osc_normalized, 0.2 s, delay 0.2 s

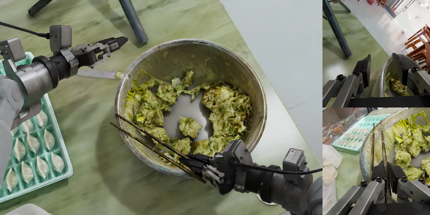R 400 -67 117, 59 70 -41, 64 -71 -30, 9. L 672 2 166, 40 -84 -36, -51 -54 67, 35. Camera 114 59 1065, 39 -11 -91, -26 -97 0

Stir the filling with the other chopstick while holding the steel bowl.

[-0.039, -0.051, 0.147, 0.000, 0.000, 0.000, 0.57, 0.000, 0.000, 0.000, 0.000, 0.000, 0.000, 0.30]
